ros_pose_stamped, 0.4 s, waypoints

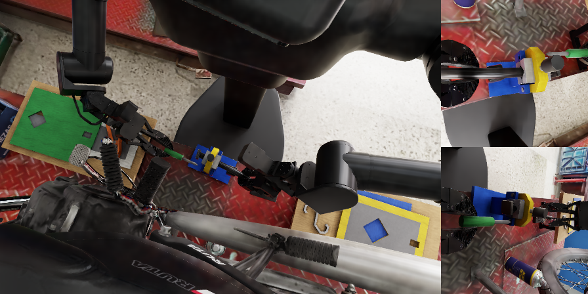R 171 -165 111, 21 80 -56, 97 -12 18, 18. L 176 87 105, 5 -43 -90, -97 20 -15, 18. Camera 246 31 926, -16 -5 -99, -30 95 0
right_pose: {position: {x: 0.1713, y: -0.1651, z: 0.1110}, orientation: {x: -0.634, y: -0.615, z: -0.401, w: 0.244}}
right_gripper: {position: 0.0176}
left_pose: {position: {x: 0.1755, y: 0.0866, z: 0.1050}, orientation: {x: 0.604, y: -0.765, z: 0.189, w: 0.119}}
left_gripper: {position: 0.0180}

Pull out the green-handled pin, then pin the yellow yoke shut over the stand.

right_pose: {position: {x: 0.1720, y: -0.1647, z: 0.0950}, orientation: {x: -0.636, y: -0.614, z: -0.400, w: 0.244}}
right_gripper: {position: 0.0005}
left_pose: {position: {x: 0.1772, y: 0.0830, z: 0.1080}, orientation: {x: 0.601, y: -0.766, z: 0.195, w: 0.119}}
left_gripper: {position: 0.0000}
